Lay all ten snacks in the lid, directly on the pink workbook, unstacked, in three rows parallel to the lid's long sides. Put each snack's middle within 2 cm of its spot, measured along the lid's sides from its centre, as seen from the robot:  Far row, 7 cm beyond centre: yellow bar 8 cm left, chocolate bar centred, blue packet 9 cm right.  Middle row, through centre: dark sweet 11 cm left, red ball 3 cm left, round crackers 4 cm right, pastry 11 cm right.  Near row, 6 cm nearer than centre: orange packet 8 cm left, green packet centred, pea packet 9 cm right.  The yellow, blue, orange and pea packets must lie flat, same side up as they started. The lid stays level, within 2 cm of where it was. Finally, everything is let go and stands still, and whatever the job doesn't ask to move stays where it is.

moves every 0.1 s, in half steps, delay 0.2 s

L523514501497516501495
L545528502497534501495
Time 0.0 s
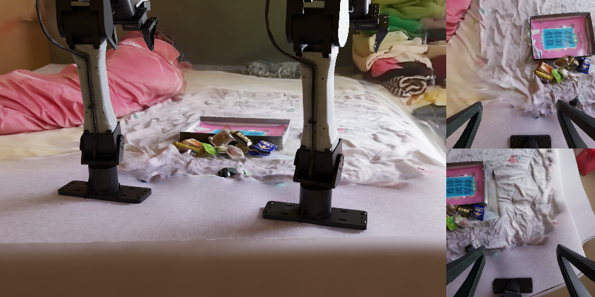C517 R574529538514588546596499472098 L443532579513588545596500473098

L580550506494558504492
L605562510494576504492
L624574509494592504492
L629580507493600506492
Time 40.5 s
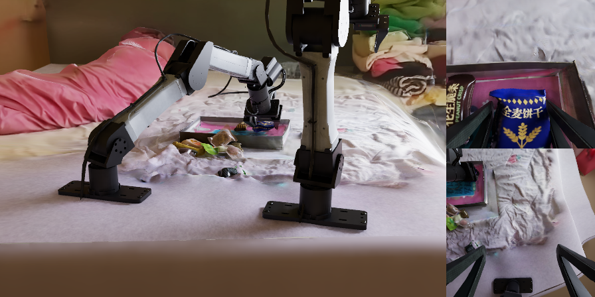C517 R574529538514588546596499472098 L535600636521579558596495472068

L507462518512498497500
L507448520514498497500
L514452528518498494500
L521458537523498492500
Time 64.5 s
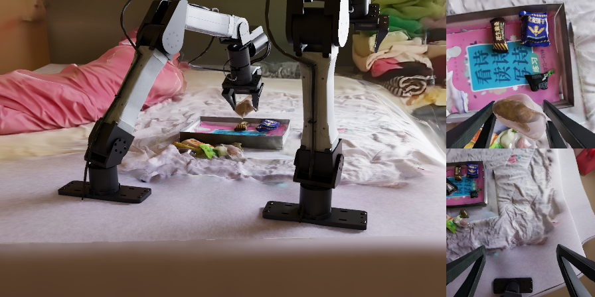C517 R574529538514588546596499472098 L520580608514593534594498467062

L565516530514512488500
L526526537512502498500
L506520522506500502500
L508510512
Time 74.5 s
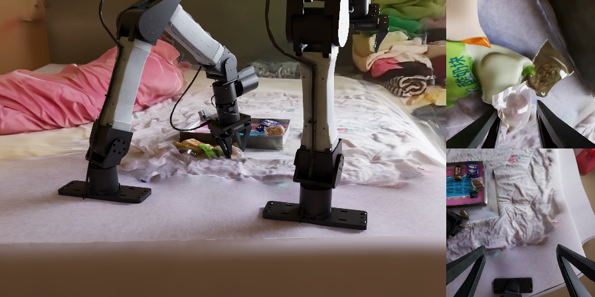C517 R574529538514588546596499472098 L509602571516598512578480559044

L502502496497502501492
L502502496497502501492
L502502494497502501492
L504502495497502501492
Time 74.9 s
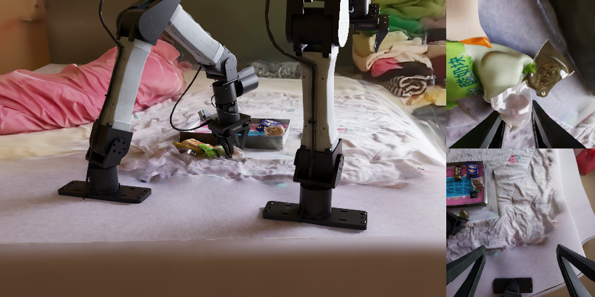C517 R574529538514588546596499472098 L509602571516598512578480559033

L504502495497502501495
L504502495497502501495
L502480494497502501506
L502458494
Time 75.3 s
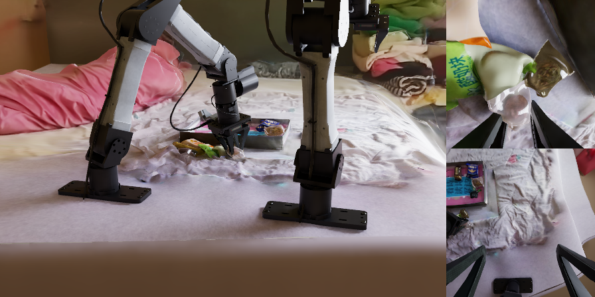C517 R574529538514588546596499472098 L509602571516598512578480559031

L508424501501496498500
L519392512506492492500
L522368540511478485500
L519360562513466484500
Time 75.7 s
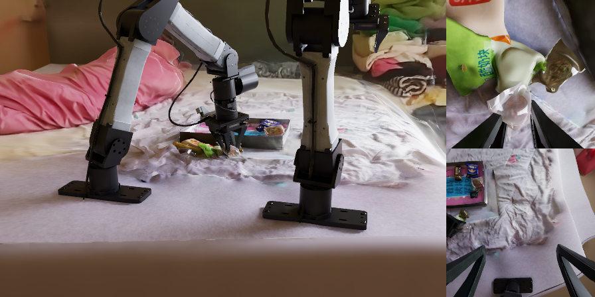C517 R574529538514588546596499472098 L506599569510599507579488560031

L511394598513458484500
L496434627513454486500
L486476640508452492500
L481504637501454498500
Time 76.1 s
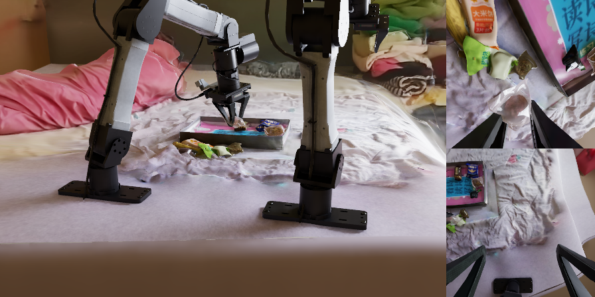C517 R574529538514588546596499472098 L509580579515598514567480571031

L486506635502454496500
L490498635503456493500
L495500628504458491500
L497506620504460491500
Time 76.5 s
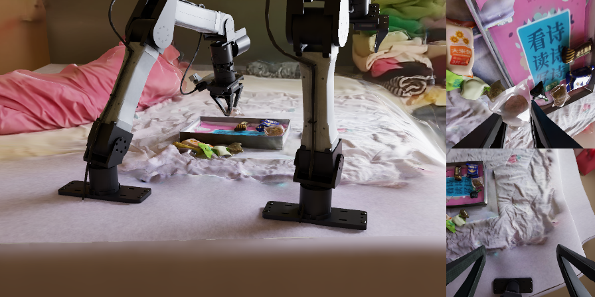C517 R574529538514588546596499472098 L506580601513598518547478585031

L499528595503466493500
L500544576505470493500
L494548554504480500500
L491542546507486503500
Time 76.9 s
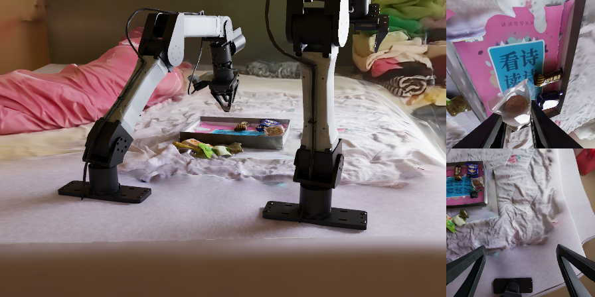C517 R574529538514588546596499472098 L505582619512597522529475593031

L490522533507492503500
L492508525506494502500
L495502517
L497502516
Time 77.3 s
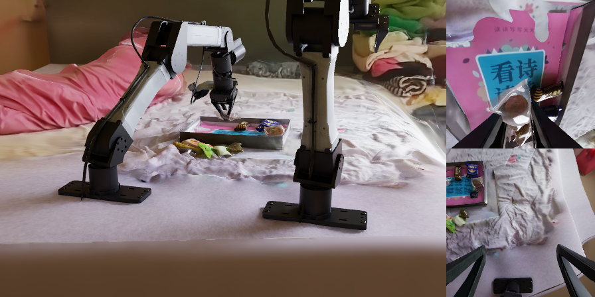C517 R574529538514588546596499472098 L504589624509597523523475594031

L497504512
L496504509
L496504509
L496504509
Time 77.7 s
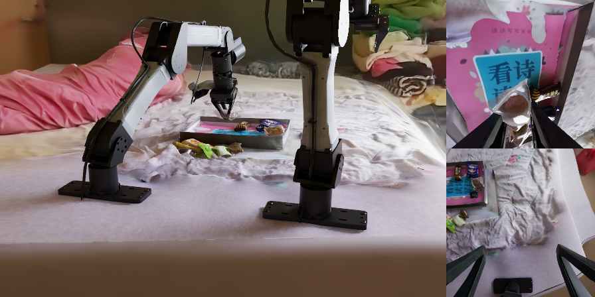C517 R574529538514588546596499472098 L504588625509596525523474594031

L496504509
L496504509
L496504509
L496504509
L496504509
L496504509
L509510508503500499500
L524514506
L521534511
L513554516497500501500
L509560515
L505558515
L506540516503500499500
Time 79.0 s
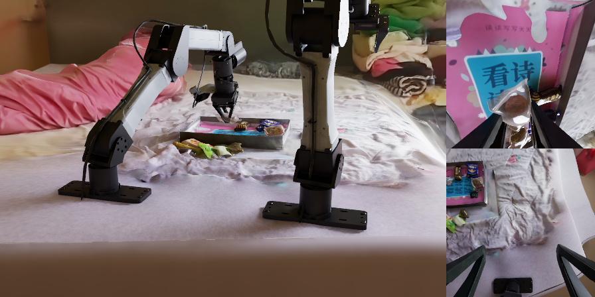C517 R574529538514588546596499472098 L505593626509597524522474594031

L506530511
L501526503499500502514
L500520500497500501511
L501518503497500501505
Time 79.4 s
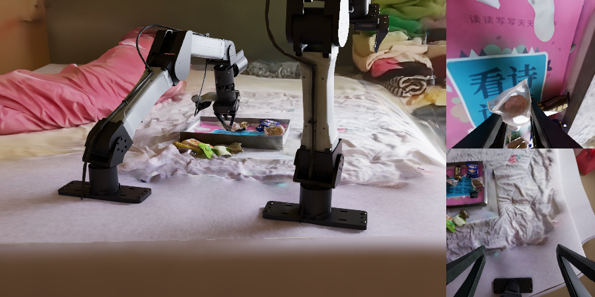C517 R574529538514588546596499472098 L506598628509596525521473594033

L502518501
L501516503
L501512503
L500484496
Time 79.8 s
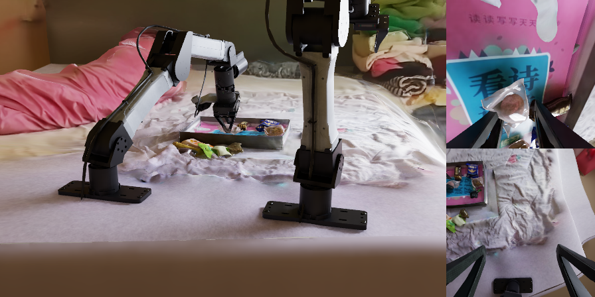C517 R574529538514588546596499472098 L506599628509597524522474594042

L498460488
L500432485504520500500
L505404489510540498500
L506390476511570500508
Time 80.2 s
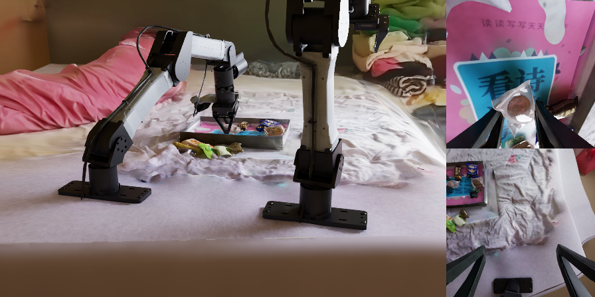C517 R574529538514588546596499472098 L505599626507597521522478595042

L509386469511590500508
L511402459507604503509
L507424447503608508506
L510446441503612508508
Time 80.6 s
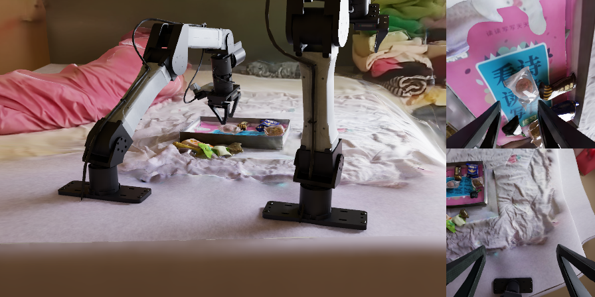C517 R574529538514588546596499472098 L504589621510598518550480584050

L511456437503614508506
L509462428505616509508
L513468423508618508505
L515472419511618505508
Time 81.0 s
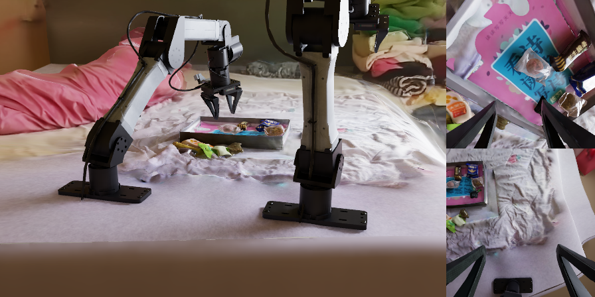C517 R574529538514588546596499472098 L501585612510599510586487550061

L516470426514618502506
L513470427514616502506
L513472427515616500500
L517472425517618496500
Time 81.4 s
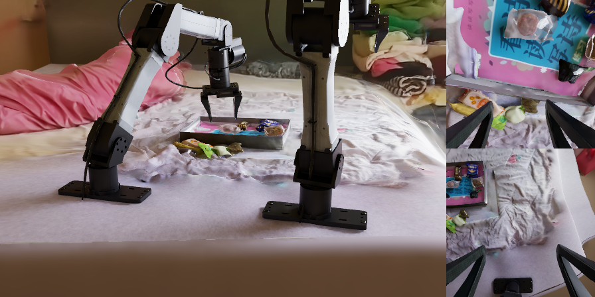C517 R574529538514588546596499472098 L501585600508600505600492498070

L522468418518618494500
L527470416520620489500
L532474414519620486500
L526496424517614486500
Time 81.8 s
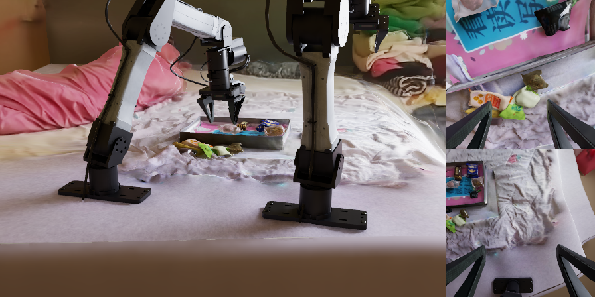C517 R574529538514588546596499472098 L501584588510599506584495445072

L523518436516610487500
L503546467510574496500
L488562493507542505500
L490540502506522502500
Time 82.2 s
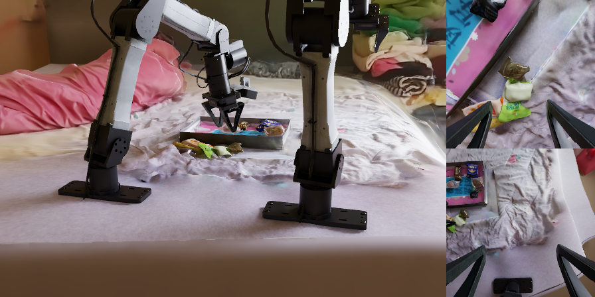C517 R574529538514588546596499472098 L503587578517598506545498411072

L495520502504512502500
L498510499500508500500
L502506501
L502506501
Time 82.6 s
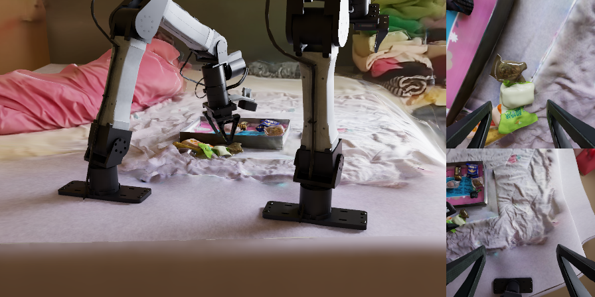C517 R574529538514588546596499472098 L502593577516598506534500406072

L502506501
L502506501
L502506501
L502506501
L502506501
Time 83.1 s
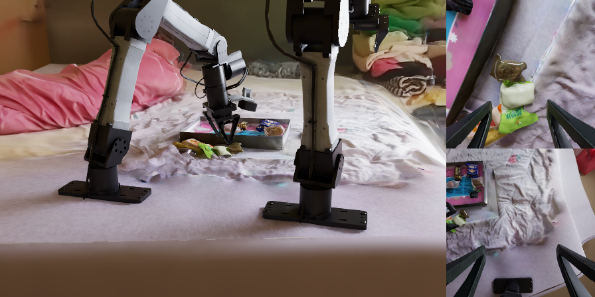C517 R574529538514588546596499472098 L502593577516598506533501406072

L502504501
L502504501
L502504501
hold
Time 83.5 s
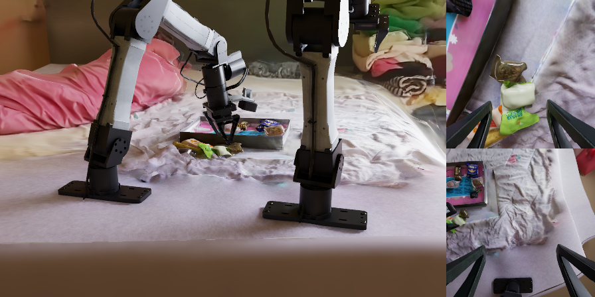C517 R574529538514588546596499472098 L502593578517598507532501405072

hold
hold
hold
hold
hold
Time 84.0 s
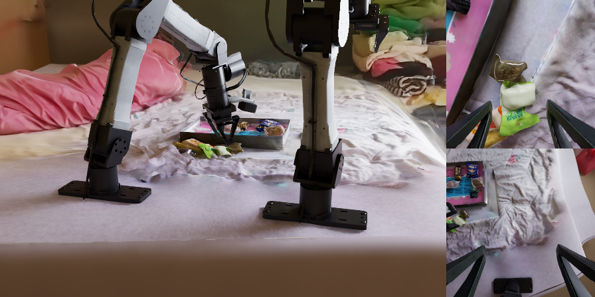C517 R574529538514588546596499472098 L502594578516598506532500405072

hold
hold
L493502501504506500500
L488504503506512501500
L484528497503510503500
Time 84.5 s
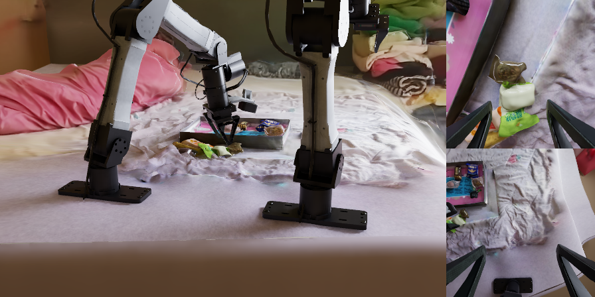C517 R574529538514588546596499472098 L502594578517598506532500405072

L487546495500508504500
L490552493498504504500
L489554491496502505500
L489542491
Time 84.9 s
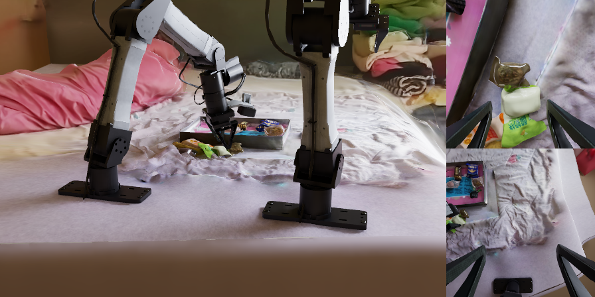C517 R574529538514588546596499472098 L502598579518598508528502404072

L492532492
L494512493
L491502492
L491504492498500506495
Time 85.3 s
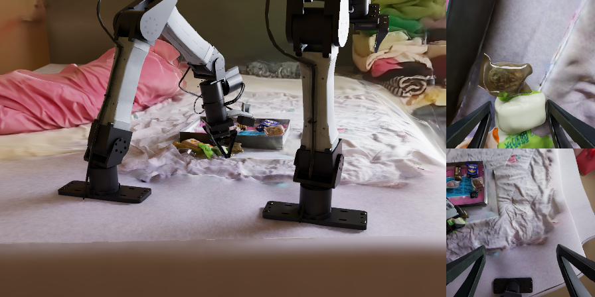C517 R574529538514588546596499472098 L501603579518598507527502404072

L491504492498500506495
L491504492498500506492
L491504492498500506492
L491504492498500504492
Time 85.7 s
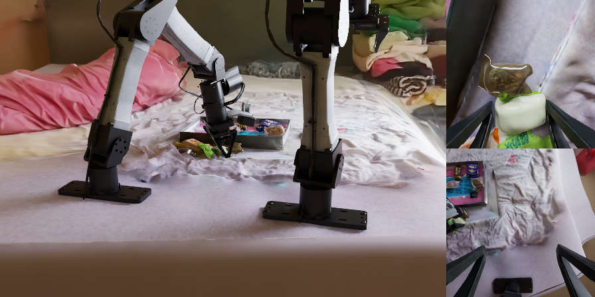C517 R574529538514588546596499472098 L501603579519598507527502404067

L491504492498500504492
L492504492498500504492
L492502492498500504495
L492502494498500504495
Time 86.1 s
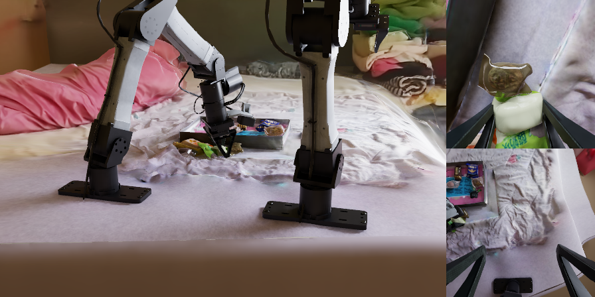C517 R574529538514588546596499472098 L501603579518598507527501404059

L492478492498500504506
L492454494
L496418498501508503500
L510380513509516495500
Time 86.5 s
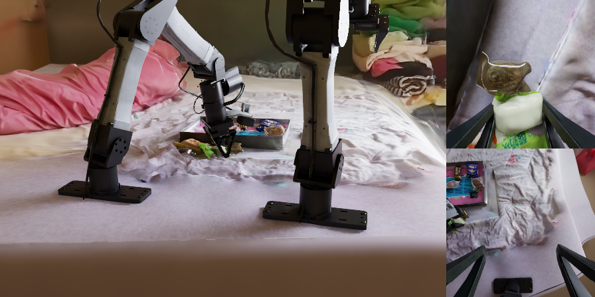C517 R574529538514588546596499472098 L500603577516599504527500404059

L529356545515532489500
L541348567516544487500
L561388598515552485500
L576446613510558487500
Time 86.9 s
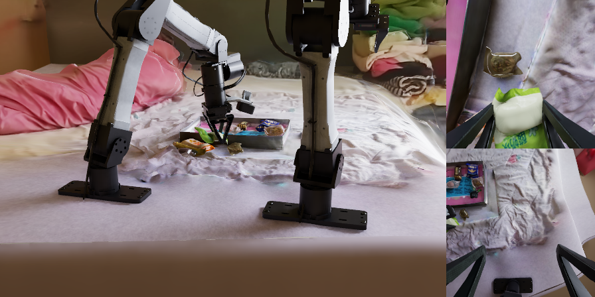C517 R574529538514588546596499472098 L500589578513599500518497402059

L576500606504560491500
L575512599505562487500
L563520577512554483500
L551530559517548481500
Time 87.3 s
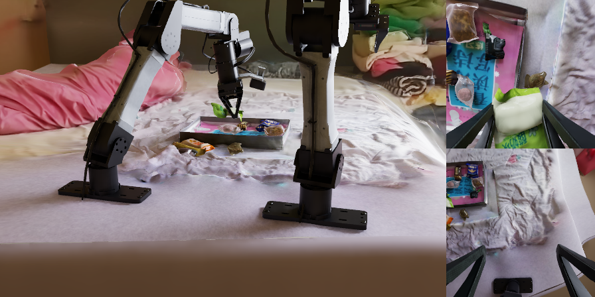C517 R574529538514588546596499472098 L511581596518598499492500400059

L519536536511530494500
L499538534507516503500
L492522525506506502500
L494506519506502502500
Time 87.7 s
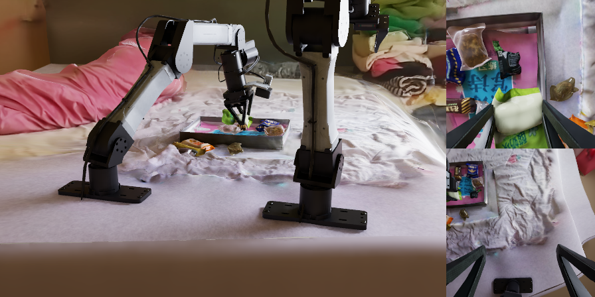C517 R574529538514588546596499472098 L517588605522598498472504404059

L499492513506502501500
L501492507
L502492505
L502494505
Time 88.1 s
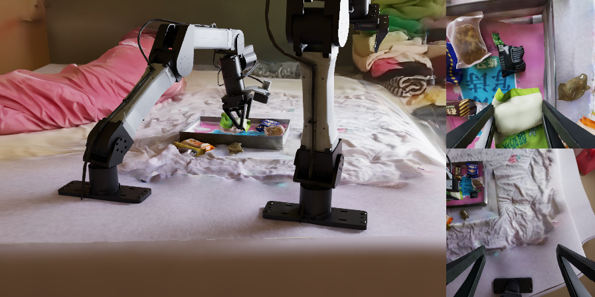C517 R574529538514588546596499472098 L516591607521598499471505405059

L502494505
L502494505
L502492505
L502494505
L503494503
L501496503
L502496501
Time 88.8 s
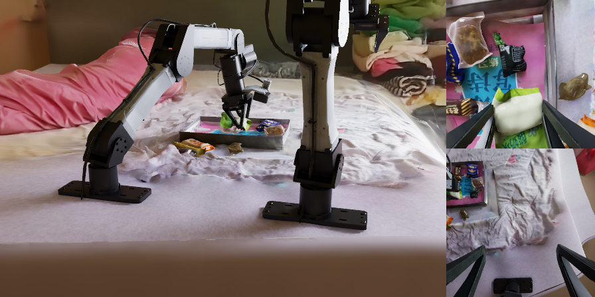C517 R574529538514588546596499472098 L516591608521598500470506405059

L502496501
L502496501
L502496501
L502496501
L502496501
L502496501
L502496501
L502496501
L500514500499500502500
L500532500496500505500
L501548498494500504500
L500560500494500504500
L499550497
L496542494
L496530494497500503514
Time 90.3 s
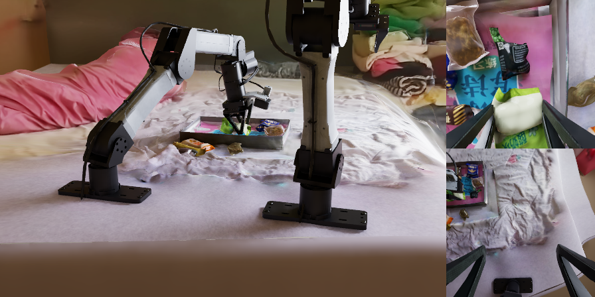C517 R574529538514588546596499472098 L516596609520598499470505405059

L496522494497500503511
L495518491497500503505
L494516493
L495514491
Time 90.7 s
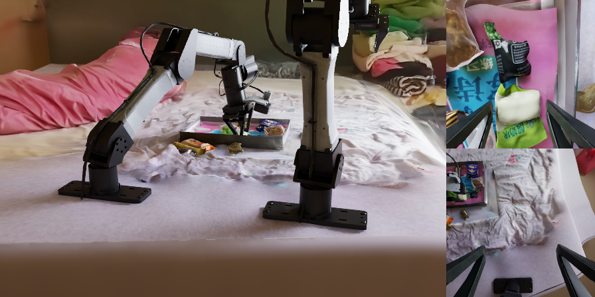C517 R574529538514588546596499472098 L516599609520598499470505405070

L498510495
L496482494
L497454492
L500430496502478496500
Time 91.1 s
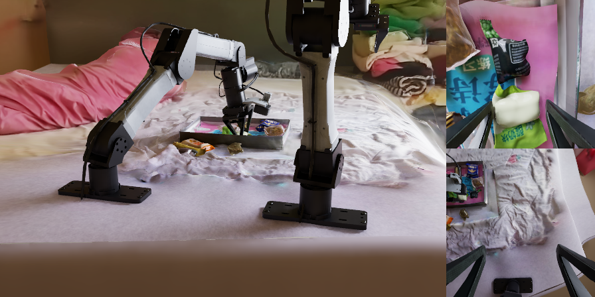C517 R574529538514588546596499472098 L516600608519598498470504405070

L506424502503458493500
L500426489499430493495
L498412484499408491495
L495408476500394489495
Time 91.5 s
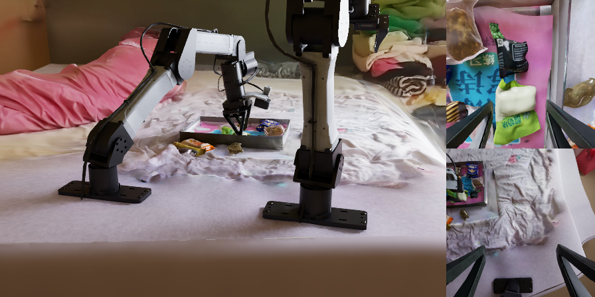C517 R574529538514588546596499472098 L515595608518598498480501402069

L494418467501388487500
L494442452500388489500
L492458442500386489500
L487470443500384489495
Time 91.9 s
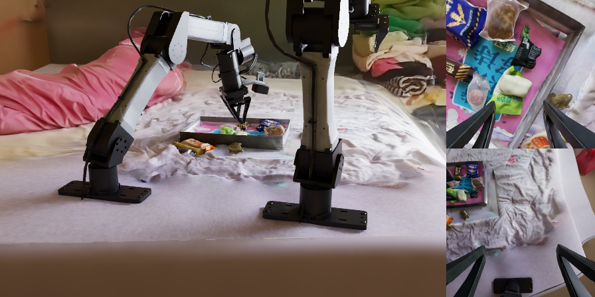C517 R574529538514588546596499472098 L513586605521597508528502404063

L484472445502382490495
L486476446507382490500
L489478445508384491500
L490486446513384490500
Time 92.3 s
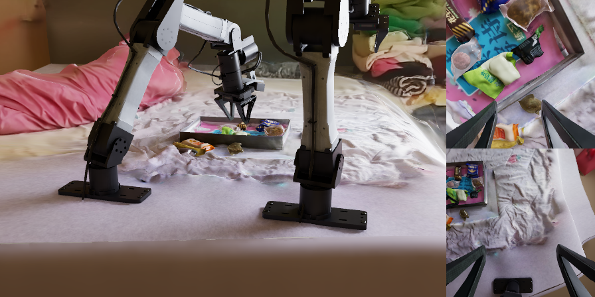C517 R574529538514588546596499472098 L512585596516597518573500432059

L491492450515384491500
L487504460517386492500
L485514470518390493500
L476524490516416494500
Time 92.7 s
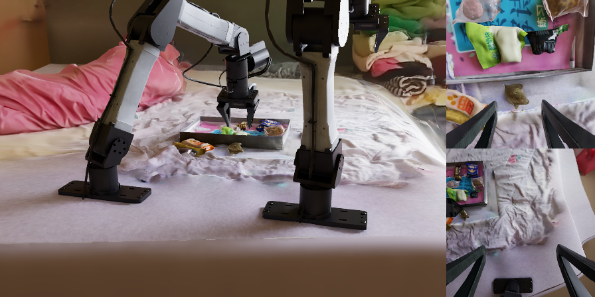C517 R574529538514588546596499472098 L512587587504596526598502478059

L469538506512442497500
L473532508509466499500
L480520502506482502500
L484510502503488503500
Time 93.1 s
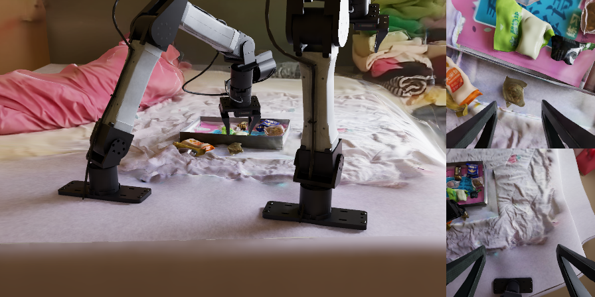C517 R574529538514588546596499472098 L511592584497595532599498515059

L487506501503492503500
L487506501503494503500
L487506501503494503500
L487506501502494505500
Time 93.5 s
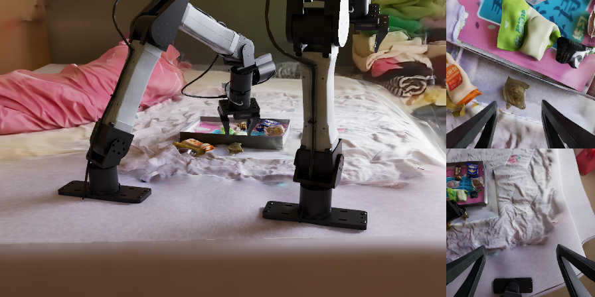C517 R574529538514588546596499472098 L510593584496594533598497519059

L487506501502494505500
L487506501502494505500
L487506501502494505500
L487506501503496503500
L487506501502496505500
L487506501502496505500
L487506501502496505500
L487506501502496505500
L481526503504500506500
L477548503503504508500
L478562501501504507500
L480562500501504507500
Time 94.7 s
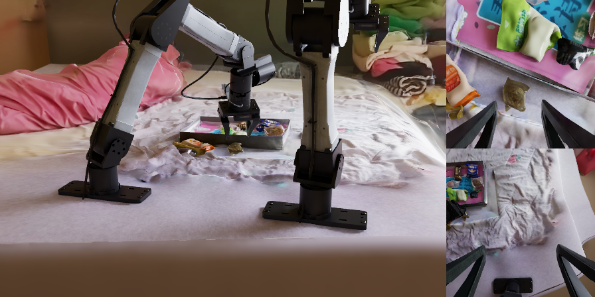C517 R574529538514588546596499472098 L510595585496594534598497519059

L483556499499502508500
L484546497499502508500
L487522499499500506500
L486508496
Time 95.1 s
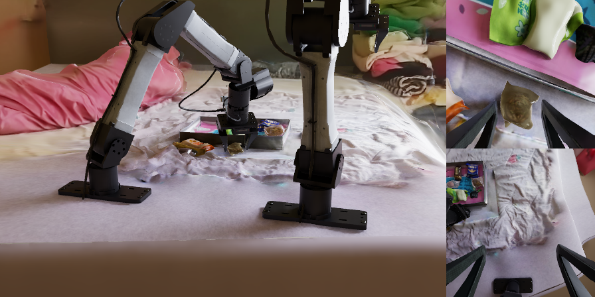C517 R574529538514588546596499472098 L509603585496594534598497518059

L484510496498500506495
L484510496498500506495
L484510496498500506492
L484510496498500506492
